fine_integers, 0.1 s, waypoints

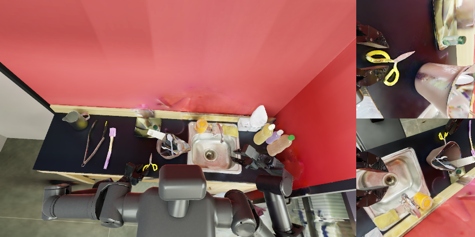R 299 -311 278, 37 44 -82, 88 -46 15, 30. L 249 231 26, 62 -37 -69, -41 -90 12, 41. Camera -5 8 1313, 45 1 -89, 6 -100 2
29876,-31056,27798,-23886,-15213,-8556,2955,24896,23107,2576,26134,-4935,10727,4072

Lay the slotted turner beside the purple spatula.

29887,-31155,27757,-23928,-15203,-8508,2956,23400,24568,7211,26103,-4843,10906,2792
